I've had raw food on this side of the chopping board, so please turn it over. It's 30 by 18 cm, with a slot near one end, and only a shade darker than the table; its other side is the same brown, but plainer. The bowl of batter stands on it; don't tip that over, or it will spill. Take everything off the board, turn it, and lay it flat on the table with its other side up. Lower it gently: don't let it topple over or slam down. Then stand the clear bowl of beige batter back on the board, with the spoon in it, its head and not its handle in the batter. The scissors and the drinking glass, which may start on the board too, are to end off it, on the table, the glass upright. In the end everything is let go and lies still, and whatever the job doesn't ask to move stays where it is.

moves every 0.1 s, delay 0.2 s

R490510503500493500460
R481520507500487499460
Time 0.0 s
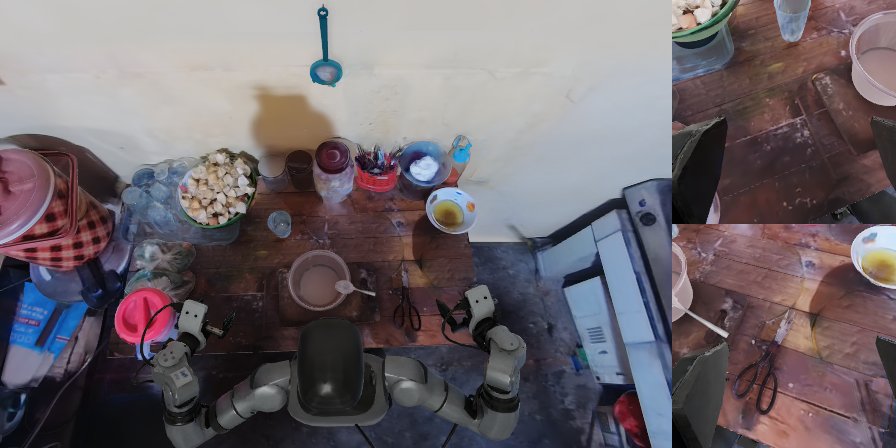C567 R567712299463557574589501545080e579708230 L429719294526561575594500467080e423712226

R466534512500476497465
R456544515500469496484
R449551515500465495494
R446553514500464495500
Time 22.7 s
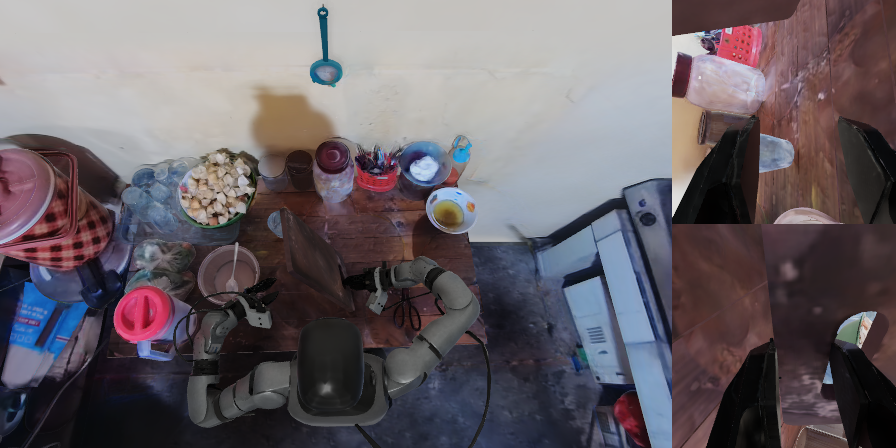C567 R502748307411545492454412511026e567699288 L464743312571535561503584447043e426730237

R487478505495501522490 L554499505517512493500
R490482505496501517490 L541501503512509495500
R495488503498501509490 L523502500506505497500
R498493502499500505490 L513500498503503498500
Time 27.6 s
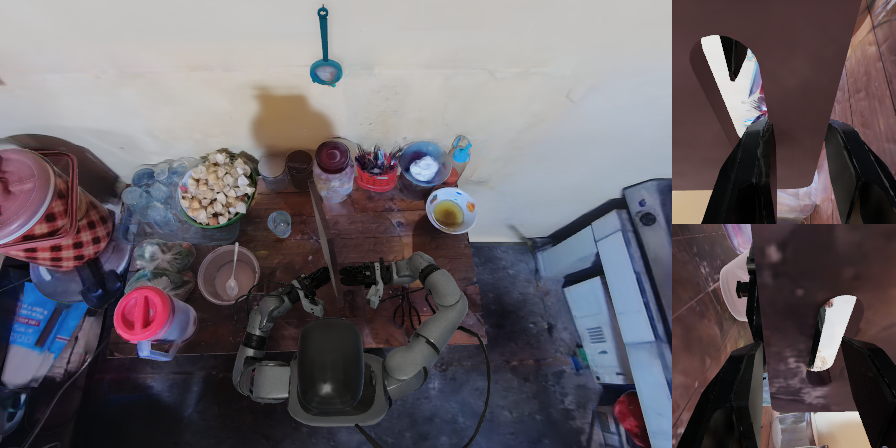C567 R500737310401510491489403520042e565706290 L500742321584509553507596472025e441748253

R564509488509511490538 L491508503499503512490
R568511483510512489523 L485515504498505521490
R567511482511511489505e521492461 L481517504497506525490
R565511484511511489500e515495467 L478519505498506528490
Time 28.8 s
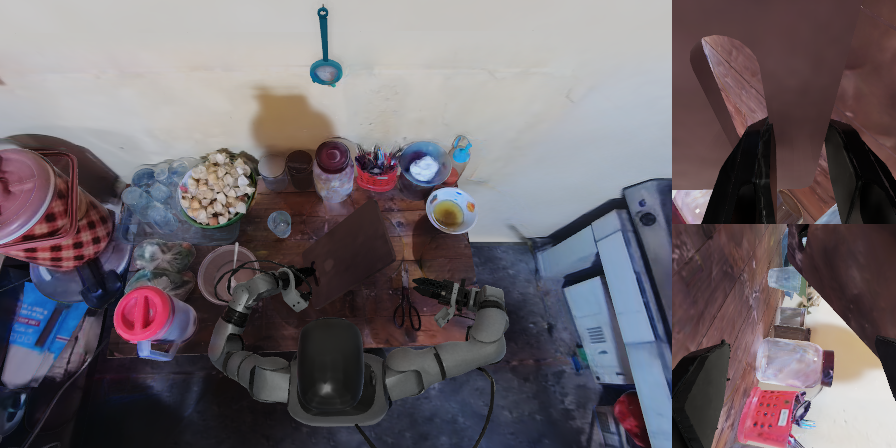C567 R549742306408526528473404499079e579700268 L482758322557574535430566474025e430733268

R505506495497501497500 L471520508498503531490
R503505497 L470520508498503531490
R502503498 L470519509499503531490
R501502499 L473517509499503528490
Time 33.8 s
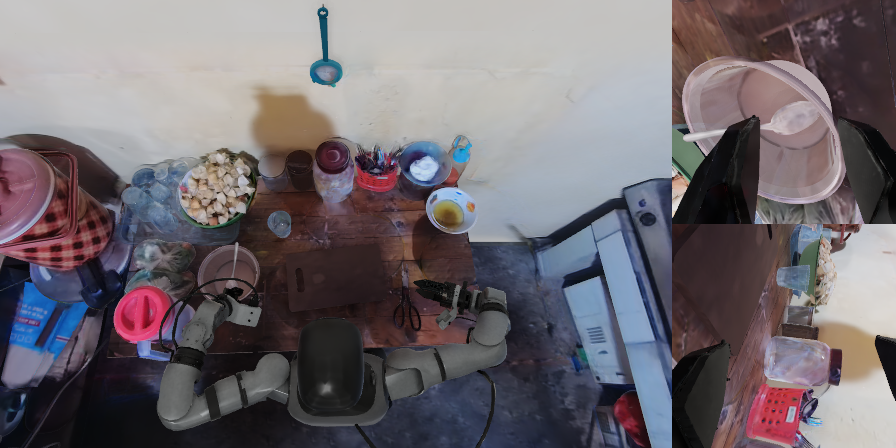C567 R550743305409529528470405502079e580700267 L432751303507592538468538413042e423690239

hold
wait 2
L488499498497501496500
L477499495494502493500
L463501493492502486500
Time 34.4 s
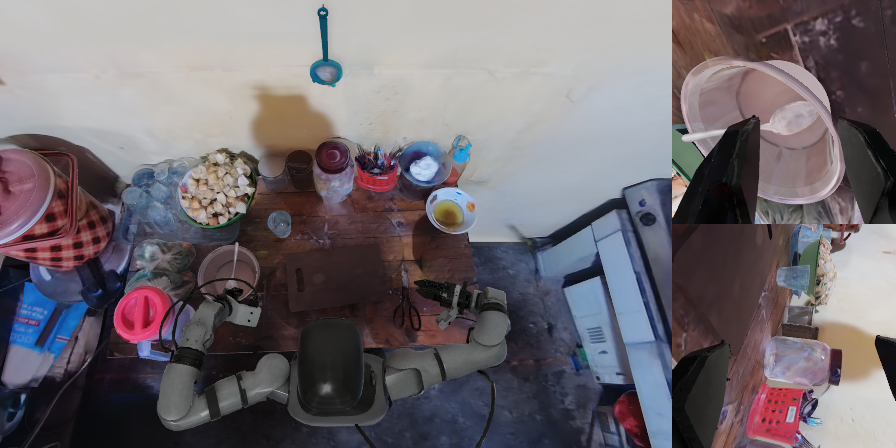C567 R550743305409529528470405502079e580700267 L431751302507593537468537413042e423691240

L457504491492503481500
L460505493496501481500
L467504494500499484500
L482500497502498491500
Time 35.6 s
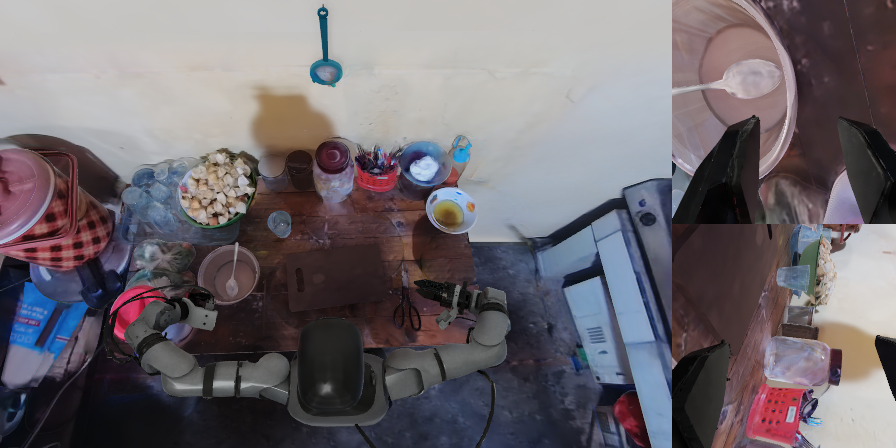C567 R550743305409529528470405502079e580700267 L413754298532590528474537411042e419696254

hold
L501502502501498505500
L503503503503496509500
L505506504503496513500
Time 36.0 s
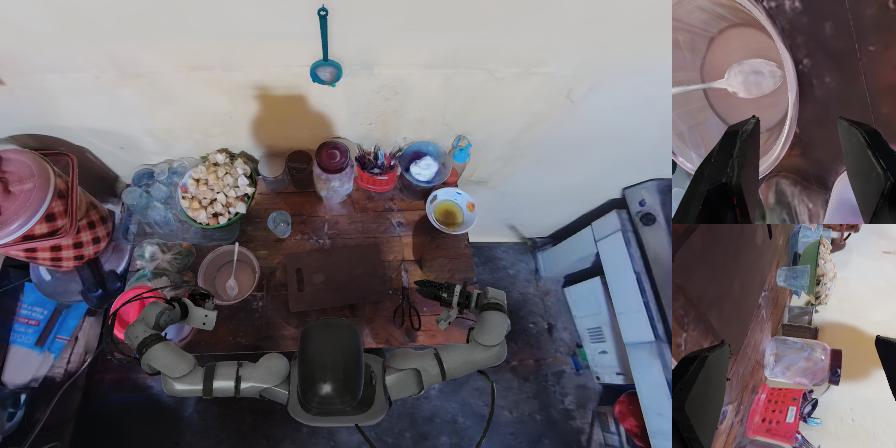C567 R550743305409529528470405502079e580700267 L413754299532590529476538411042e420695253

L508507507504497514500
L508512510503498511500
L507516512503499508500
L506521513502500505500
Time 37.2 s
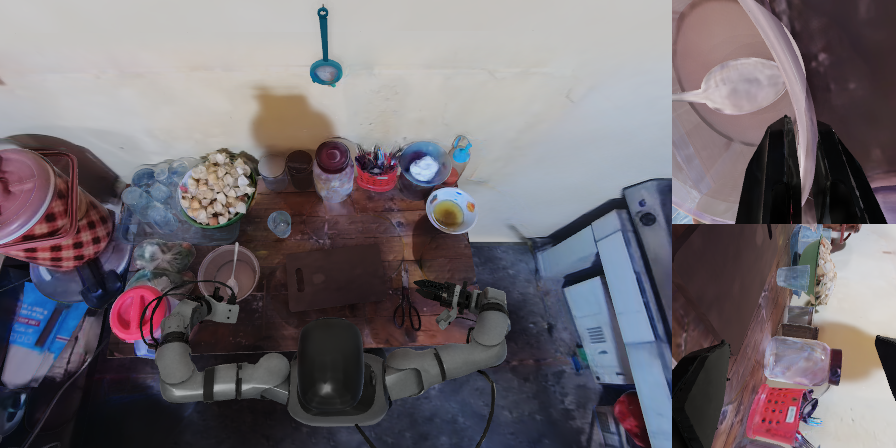C567 R550743305409529528470405502079e580700267 L416767305513593536477538410007e420695251

L502500501500502500494
L502500501500502501494
L502491501
L502483501
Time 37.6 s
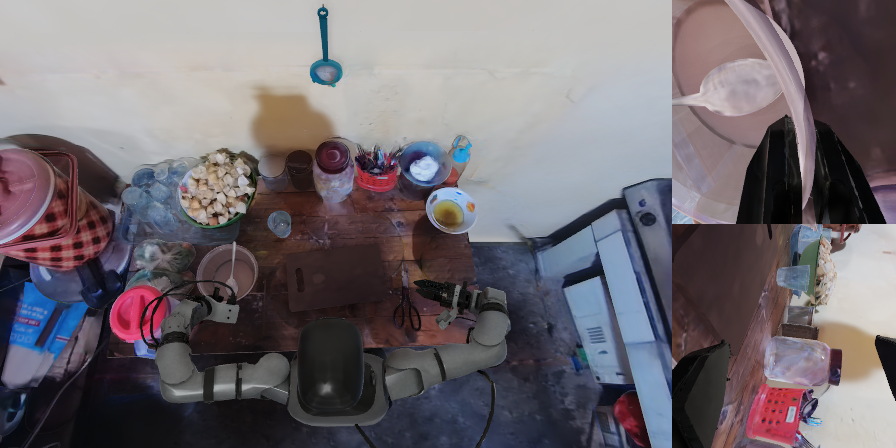C567 R550743305409529528470405502079e580700267 L415767305512593535477537410006e420695251

L501478502
L502475506503499498494
L503482507504499498494
L503489507504500498494
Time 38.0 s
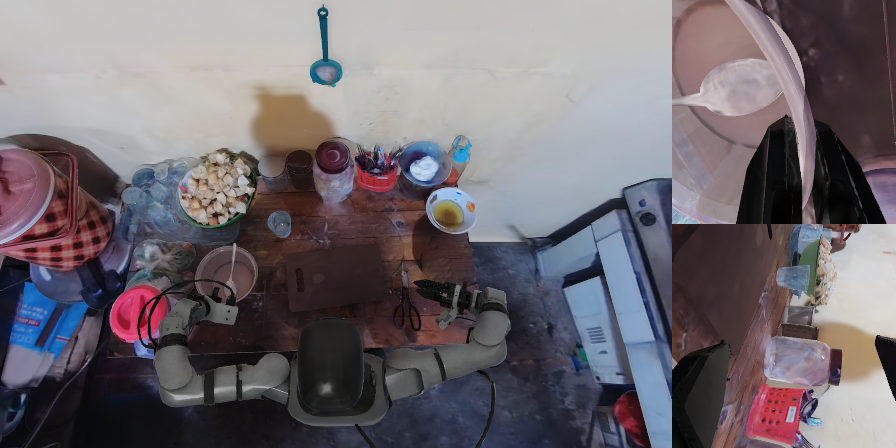C567 R550743305409529528470405502079e580700267 L415763303511594532474534409006e420694249

L502493506503500498494
L501494506503499498494
L501494507504499498494
L502494507504499499494
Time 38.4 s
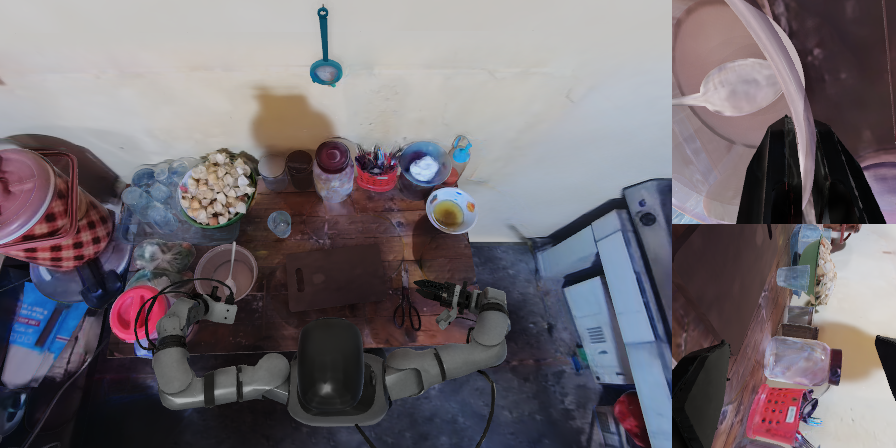C567 R550743305409529528470405502079e580700267 L416761303511594532474534409006e420693248

L501494506503500499494
L501496504
L500498502
hold
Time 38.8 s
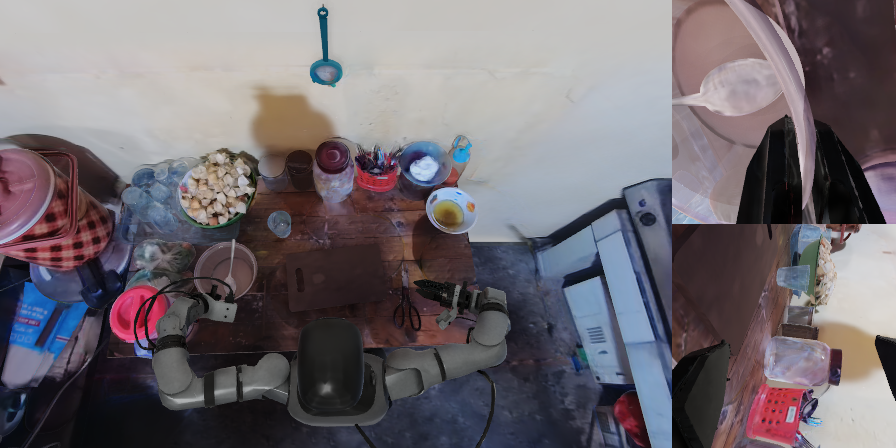C567 R550743305409529528470405502079e580700267 L416760305512593534475536410006e420693248

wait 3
L512499503500505500494
L523498506500511500494
L542496511500521500494
L553495513500528501494
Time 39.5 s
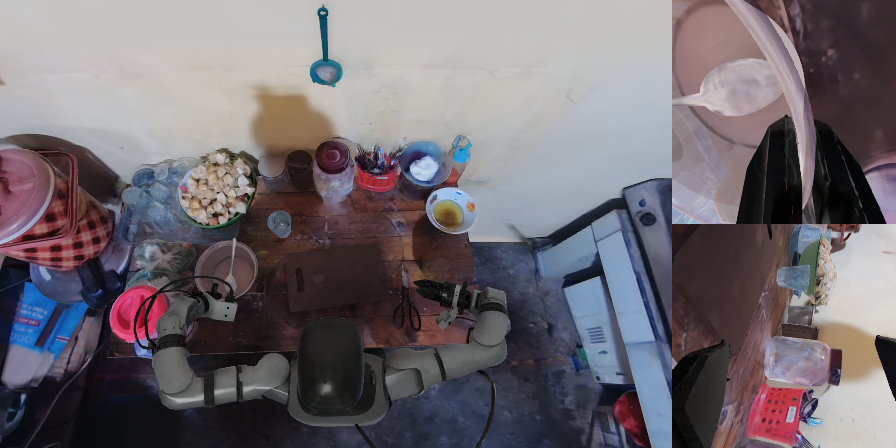C567 R550743305409529528470405502079e580700267 L419759306515593535471537412006e420694249

L562495513500532501494
L565496512500532501494
L565497510500532502494
L565497509501531502494
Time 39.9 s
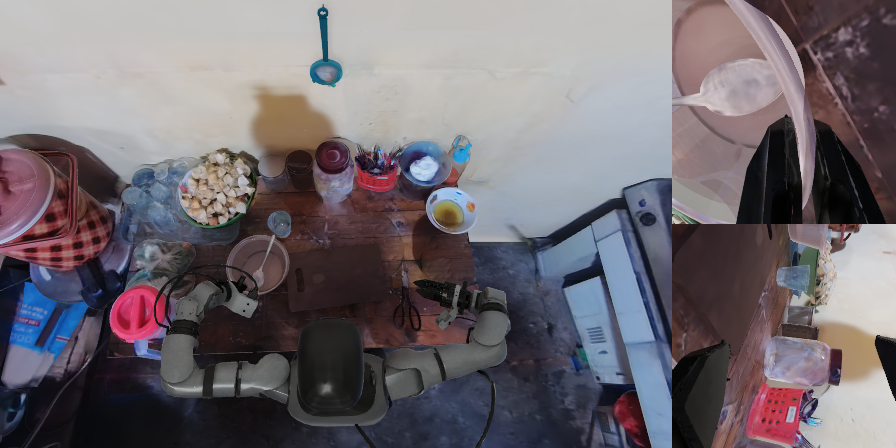C567 R550743305409529528470405502079e580700267 L438758311526593528446538425006e420695256

L565498508502530502494
L564498507502529501494e516518542
L558499505501526501494e519520539
L553497506502523500494
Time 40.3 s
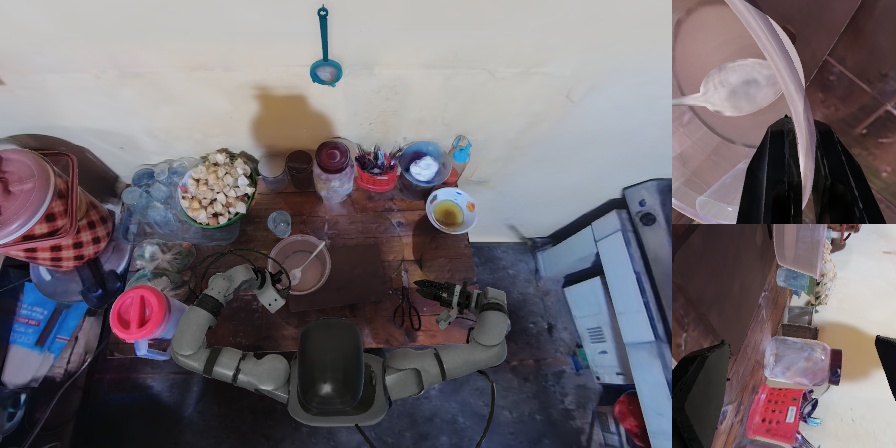C567 R550743305409529528470405502079e580700267 L462758315534593516421537451006e423698269

L535496510505515501494
L522503506503510501494
L508511504502505502494
L504517503502503501494
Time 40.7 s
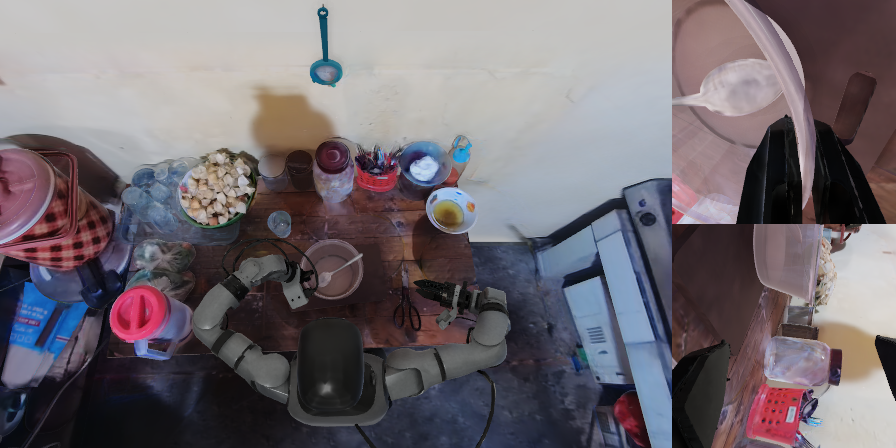C567 R550743305409529528470405502079e580700267 L481758316538592506411538474006e429705282

L500516501
L500512501
L501504501502501500532
L501502500501501501532
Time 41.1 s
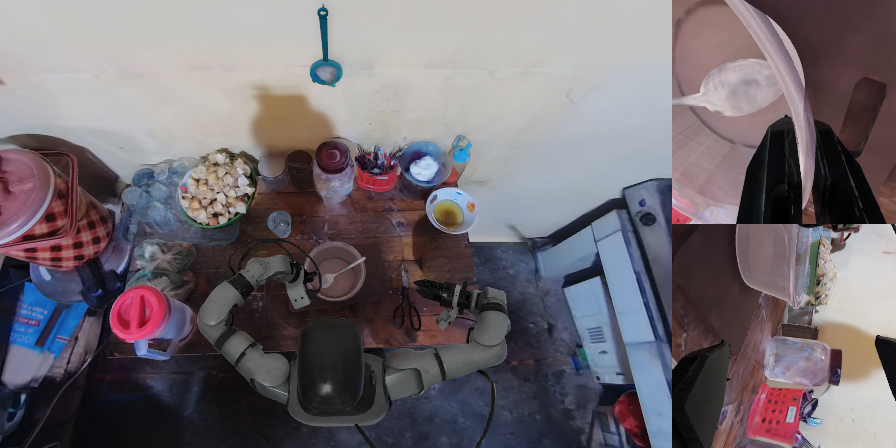C567 R550743305409529528470405502079e580700267 L482763317537593505411537475006e431707284

L499503499501501502523
L498503500
L498503500
L498503499
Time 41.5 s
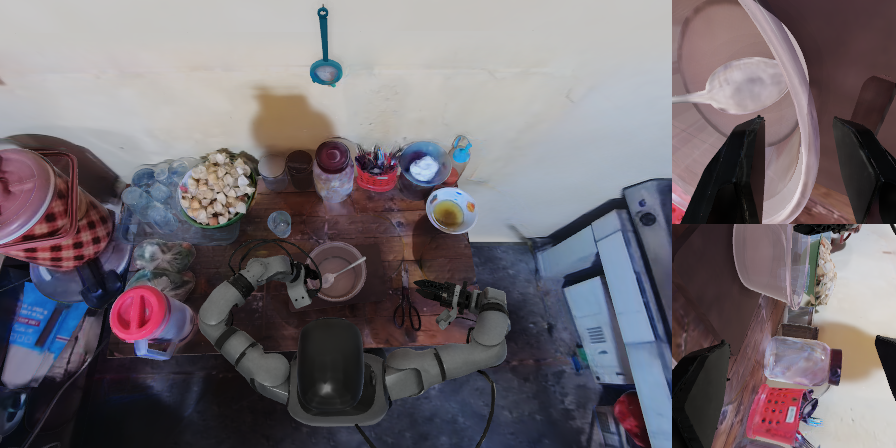C567 R550743305409529528470405502079e580700267 L483763317539592506411539475037e431707284

L498502499
L499502499
L499501499
hold
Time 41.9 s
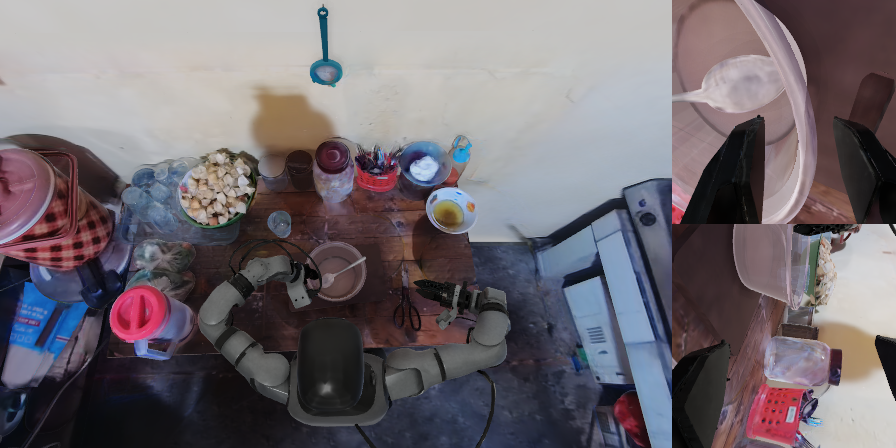C567 R550743305409529528470405502079e580700267 L482764318538592507411539476037e431707284

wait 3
L495489499
L490477499
L488466497
L489461496499501499500
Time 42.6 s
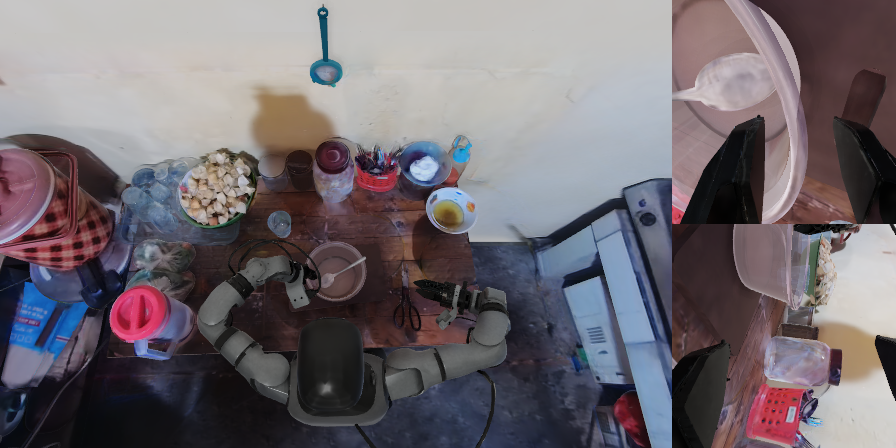C567 R550743305409529528470405502079e580700267 L480762318536593508410537476037e430706283

L482460494497502499500
L476461493495503498500
L474468493494502497540
L477473494494502497540
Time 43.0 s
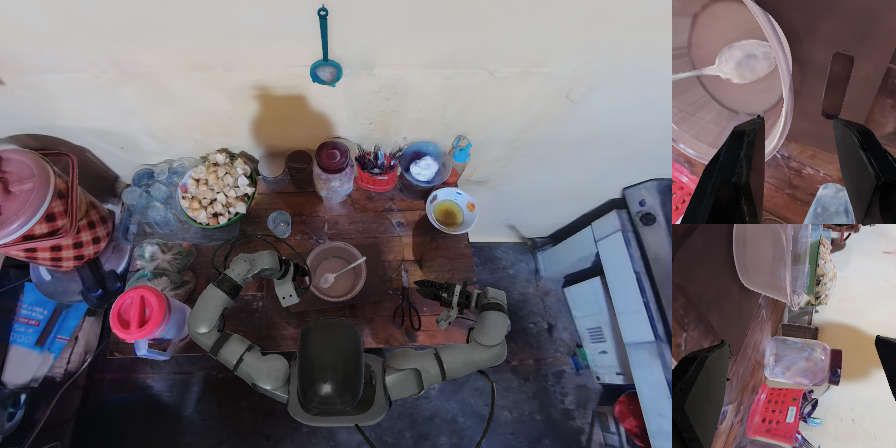C567 R550743305409529528470405502079e580700267 L474750316535594506409535477037e428700280

L487485496496501497527
L495493498497501498508
L500498499
hold
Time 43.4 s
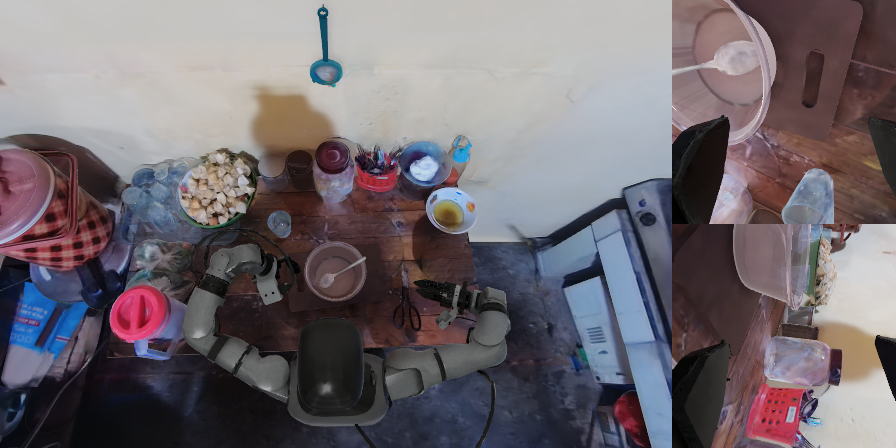C567 R550743305409529528470405502079e580700267 L467742314536593501409535477078e426698278

L502498500
L501498500
hold
hold
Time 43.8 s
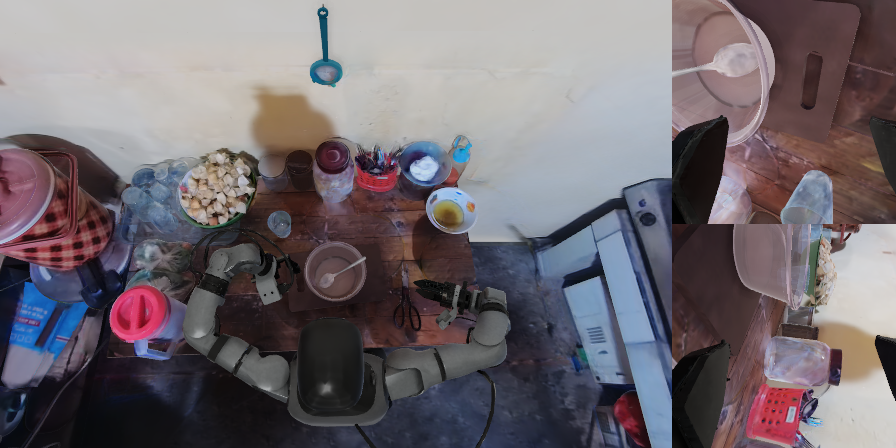C567 R550743305409529528470405502079e580700267 L467742314536593499409535477078e427698278

hold
hold
hold
hold
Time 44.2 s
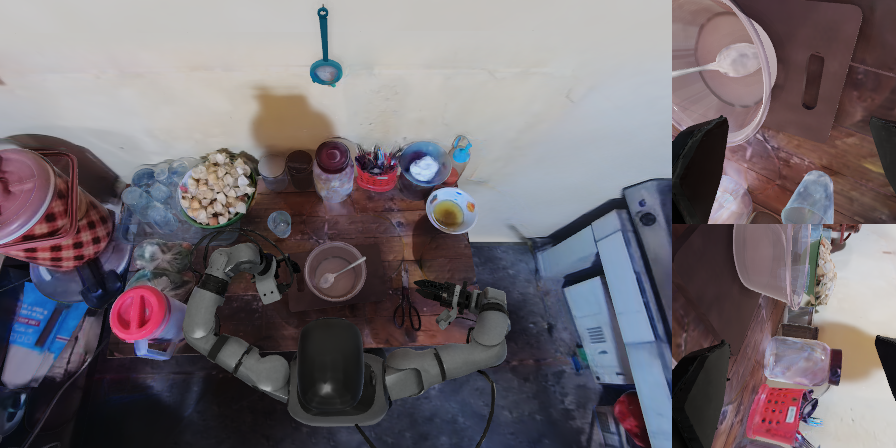C567 R550743305409529528470405502079e580700267 L467741314537593499410536477078e427698278

hold
hold
hold
hold
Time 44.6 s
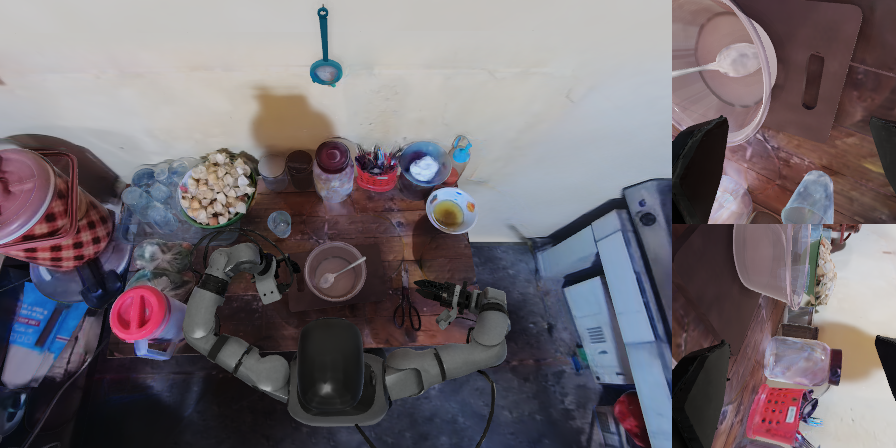C567 R550743305409529528470405502079e580700267 L467741314537593499410536477078e427698278

hold
hold
hold
hold
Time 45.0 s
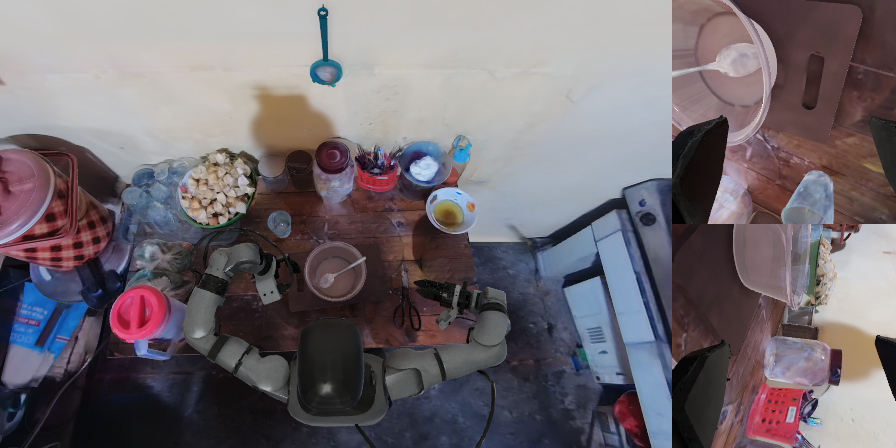C567 R550743305409529528470405502079e580700267 L467741314537593499410536477078e427698278

done
